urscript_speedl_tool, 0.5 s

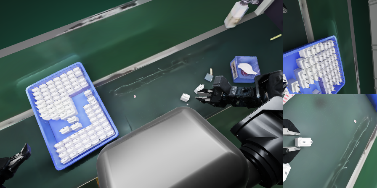R 283 721 224, -59 76 27, 41 -1 91, 21. L -477 621 -2, -14 61 78, 98 -1 19, 107. Camera 841, 0 95 31, 100 0 0

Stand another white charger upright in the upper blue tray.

speedl(in_tool([0.003, 0.002, 0.014, 0.00, -0.02, 0.01]), a=5) # right
rq_move(170) # right
speedl(in_tool([0.000, 0.000, 0.000, 0.00, 0.00, 0.00]), a=5) # left
rq_move(0) # left
